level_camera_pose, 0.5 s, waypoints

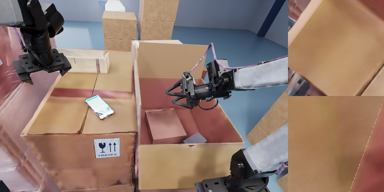R 143 370 450, -87 45 20, 49 79 37, 89. L -308 307 438, -28 91 30, 74 0 67, 89. Camera 520, 5 64 77, 100 -8 0
R536592363413545520549579537089 L423577360472591530574500567089

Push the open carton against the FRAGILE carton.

done
